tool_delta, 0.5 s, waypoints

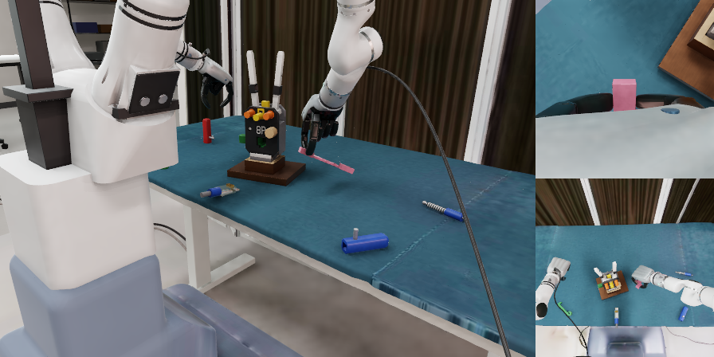R 92 280 922, -39 91 -15, -12 11 99, 19, tips -9 99 117, -26 115 147, -24 69 86, -40 74 73, -55 78 62. L -158 226 1232, -9 99 11, 81 1 59, 37, tips -12 92 124, 3 126 151, 10 72 83, 28 75 80, 45 79 71. Camera 377, 0 35 94, 100 0 0

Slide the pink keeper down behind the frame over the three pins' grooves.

R573487480507537517481t500500500i500501500 L428464434493463522499t500500499i500500500
